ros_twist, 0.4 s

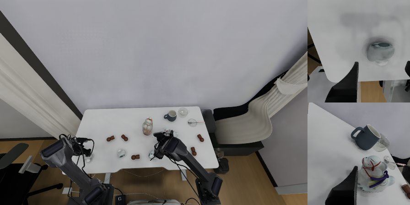R 397 -129 96, 85 -39 -35, -13 -80 59, 83. L 255 522 78, -1 4 -100, -9 -100 -4, 86. Camera -54 11 1057, 63 -3 -78, -5 -100 1

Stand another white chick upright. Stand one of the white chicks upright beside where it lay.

right_twist: {linear: {x: -0.009, y: 0.004, z: 0.005}, angular: {x: 0.00, y: 0.00, z: 0.00}}
right_gripper: {position: 0.084}
left_twist: {linear: {x: -0.001, y: 0.001, z: 0.012}, angular: {x: 0.00, y: 0.00, z: 0.00}}
left_gripper: {position: 0.087}
